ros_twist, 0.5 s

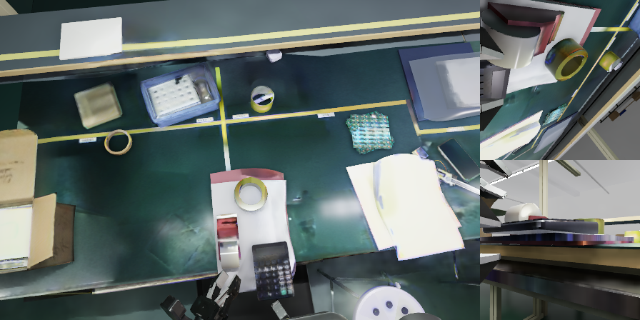R 25 -50 8, 88 47 1, 1 0 -100, 29. L 136 81 132, 71 -61 -36, -24 -69 69, 42. Camera 217 43 960, 29 -4 -95, -12 -99 0

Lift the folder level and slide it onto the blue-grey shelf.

right_twist: {linear: {x: 0.000, y: 0.000, z: 0.000}, angular: {x: 0.00, y: 0.00, z: 0.00}}
right_gripper: {position: 0.030}
left_twist: {linear: {x: -0.136, y: 0.001, z: -0.076}, angular: {x: -1.07, y: 0.04, z: 0.34}}
left_gripper: {position: 0.040}
